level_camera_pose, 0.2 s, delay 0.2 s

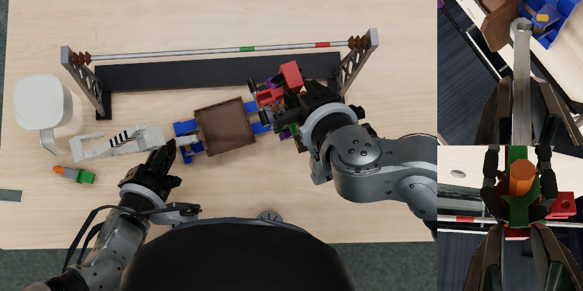R 98 594 185, -24 69 69, -95 0 -32, 20. L -80 751 139, 31 44 84, -64 75 -15, 14. Camera 821, 0 98 18, 100 0 0
R525648296476569569405500468020 L480688285531544584436575485014

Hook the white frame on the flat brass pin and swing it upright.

R525648296476569568405500468000 L482687283530549582434573481000
